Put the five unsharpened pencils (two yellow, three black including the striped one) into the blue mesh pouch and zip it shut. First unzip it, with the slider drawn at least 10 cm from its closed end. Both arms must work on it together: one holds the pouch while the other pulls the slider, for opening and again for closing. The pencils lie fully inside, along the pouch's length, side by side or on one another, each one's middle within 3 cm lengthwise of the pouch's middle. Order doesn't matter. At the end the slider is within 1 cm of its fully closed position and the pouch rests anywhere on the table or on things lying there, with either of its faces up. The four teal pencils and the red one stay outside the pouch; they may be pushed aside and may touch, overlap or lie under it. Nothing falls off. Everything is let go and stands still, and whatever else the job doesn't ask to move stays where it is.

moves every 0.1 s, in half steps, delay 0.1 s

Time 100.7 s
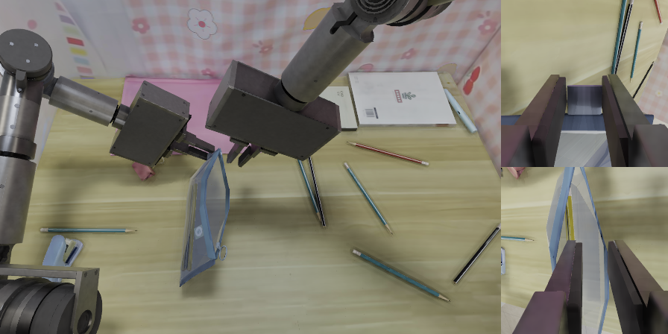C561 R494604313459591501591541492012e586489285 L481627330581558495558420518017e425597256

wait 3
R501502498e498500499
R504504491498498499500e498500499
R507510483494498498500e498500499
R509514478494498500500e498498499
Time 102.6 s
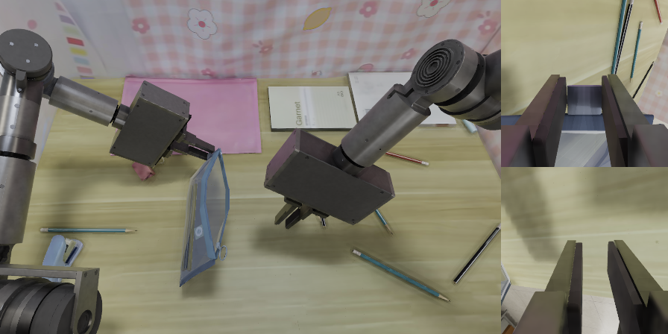C561 R515621291460590482590535475012e585486283 L481627330581558495558420518017e425597256

R584538489493520491500e500494496
R593538494496522488500e500494496
R601536500499522487500e500494496
R608532500499522487500e500494496
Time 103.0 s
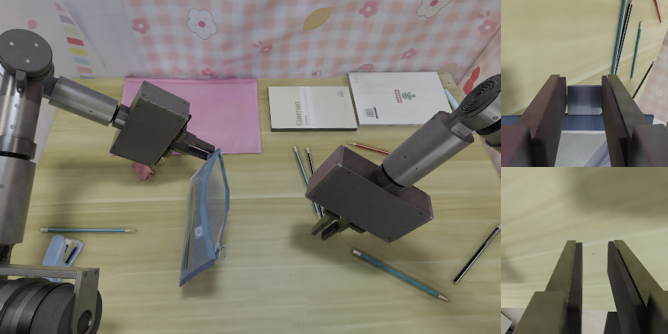C561 R533629290463592484588528461012e585485282 L481627330581558495558420518017e425597256

R614530501500524485500e500494496
R620526503500524483500e502496496
R623522500501524481500e502494496
R623516500504524480500e502494496
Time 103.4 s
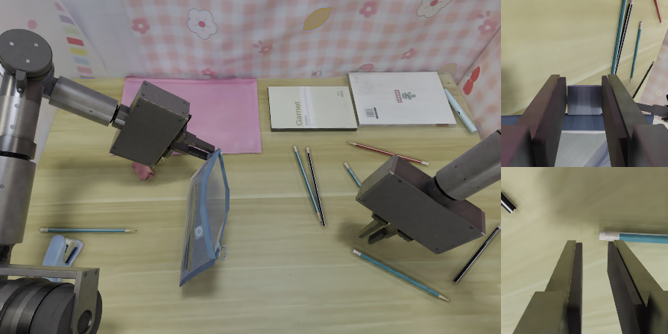C561 R557635290472595490582519446012e585484281 L481627330581558495558420518016e425597256

R623510496504522480500e502494496
R620506492503520482500e502496496
R616502491503520482500e501496498
R608498488503518482500e501496498
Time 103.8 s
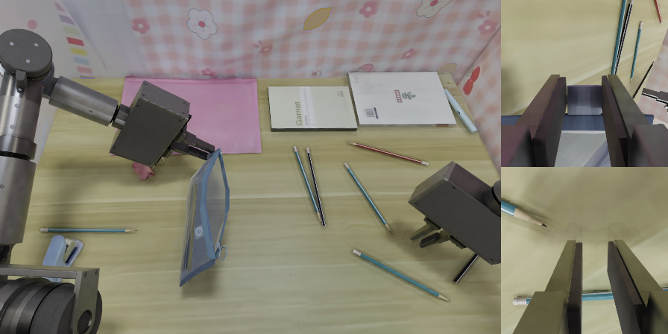C561 R582637289484599496575510434012e585483280 L481627330581558495558420518016e425597256

R597494485502516484500e501496498
R586492485502516486500e501496498
R572492486502512486500e501496498
R558492489500508489500e503498499
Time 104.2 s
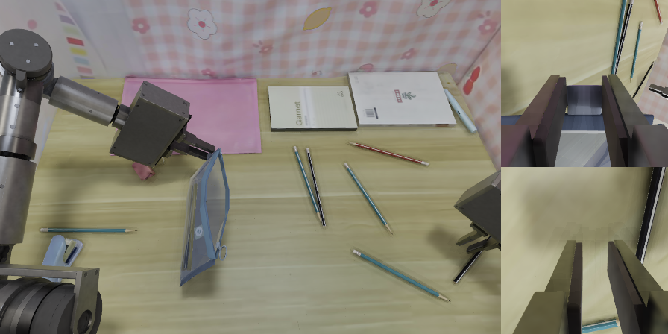C561 R601636287495600499567502426012e585482280 L481627330581558495558420518016e425597256

R540494492500506494500e501498498
R524496495502504496500e500500500
R508498497e500498500
hold
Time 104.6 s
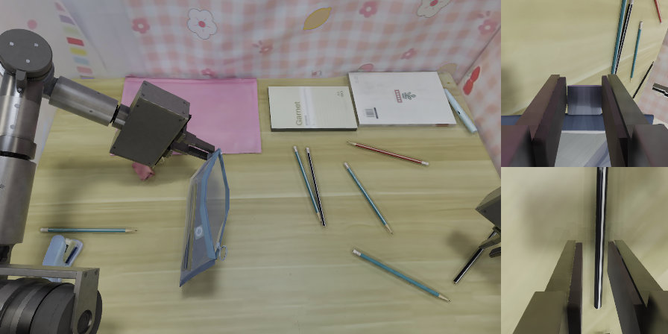C561 R609635285500600500565500424012e585482280 L481627330581558495558420518016e425597256

hold
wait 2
R509516506e512516513
R527548513e535546536
R534558512e542554541
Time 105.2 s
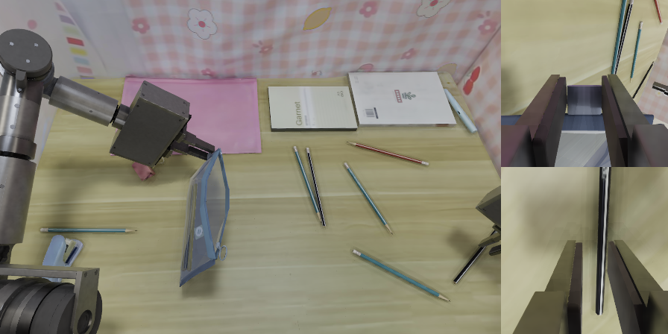C561 R610637287500600501565500424012e587483281 L481627330581558495558420518016e425597256

R519534501e523532522
R503510497
hold
hold
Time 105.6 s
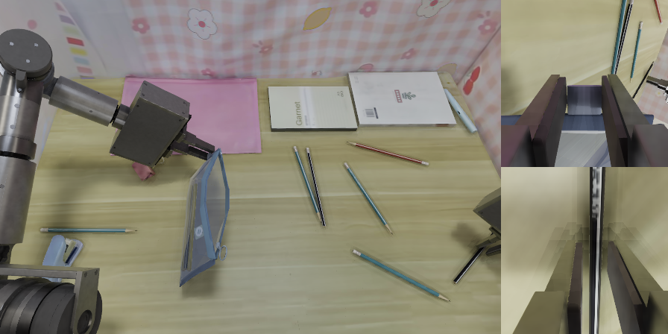C561 R614643288500600500564500423012e592490286 L481627330581558495558420518016e425597256

hold
R503502499
hold
R501502498
R500504500
R500504500e513500505
R501504498e516498504
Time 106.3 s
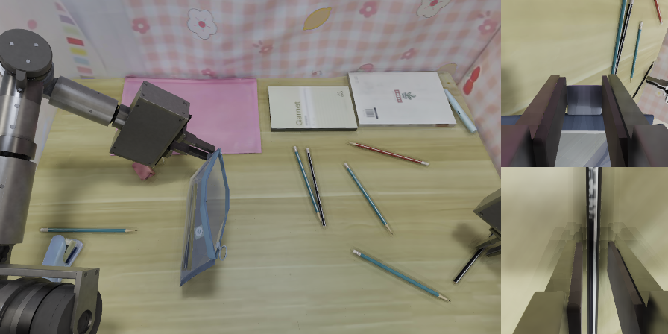C561 R614643287500600500564500424012e591490286 L481627330581558495558420518016e425597256

hold
R500504500
hold
R500504500
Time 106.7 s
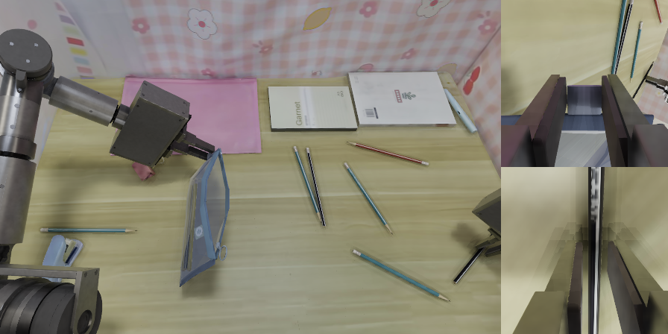C561 R614644287500600500564500424012e593490286 L481627330581558495558420518016e425597256

hold
R500504500
R500504500
R501504498e514500503
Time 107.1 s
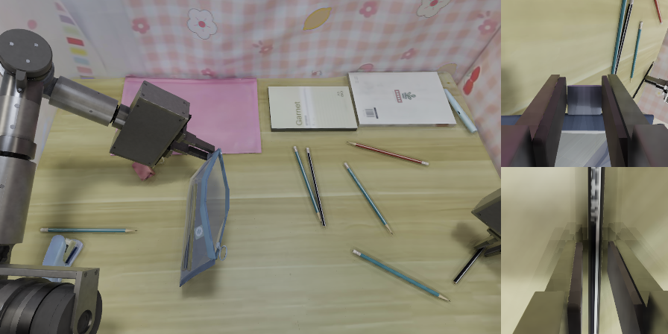C561 R614645287500600500564500423012e593491287 L481627330581558495558420518016e425597256

Re516498504
R496504498
R500504500
R500504500
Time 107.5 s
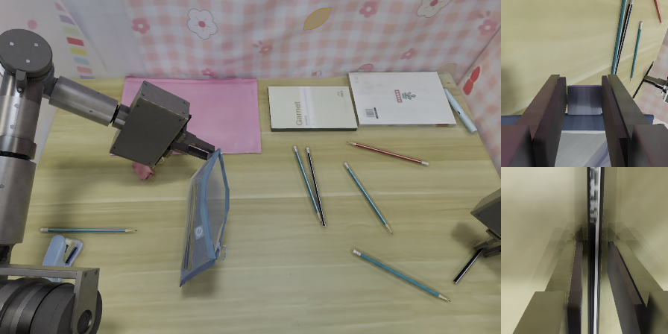C561 R614645287500600500564500423012e594491287 L481627330581558495558420518016e425597256

hold
R500504500
hold
R501504498
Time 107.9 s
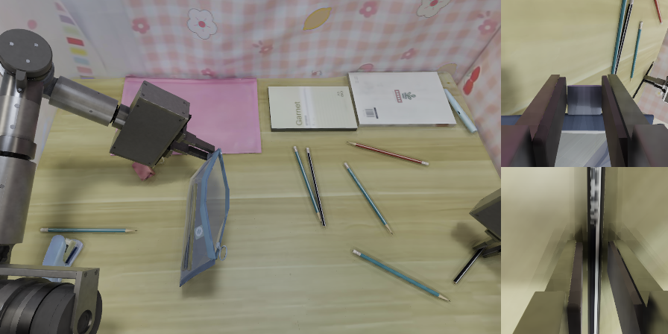C561 R614646287500600500564500423012e594492287 L481627330581558495558420518016e425597256

hold
R500504500e512500503
Re514500503
R498504499
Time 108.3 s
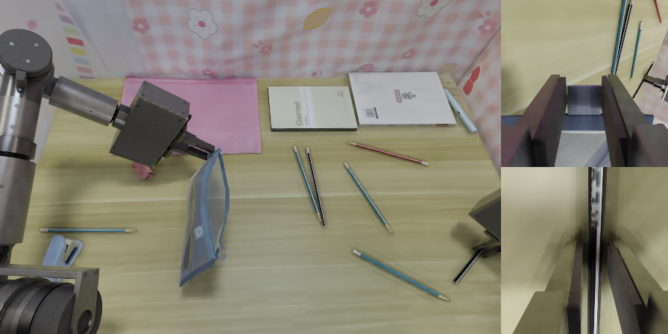C561 R614646287500600500565500424012e595492288 L481627330581558495558420518016e425597256

R500500500500500500500
R500500500500500500500
R499504502
hold
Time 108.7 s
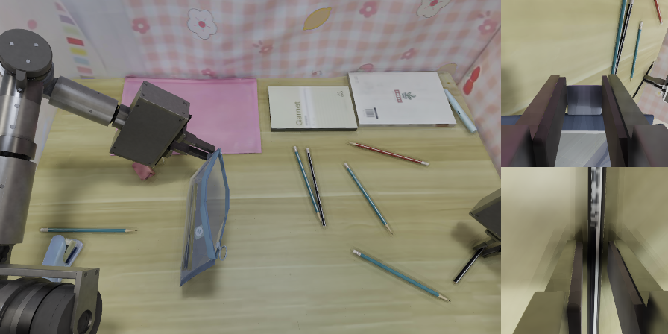C561 R614646288500600500565500424012e595492288 L481627330581558495558420518016e425597256

R500500500500500500489
R500500500500500500489
R501500498500500500495
R500500500500500500495
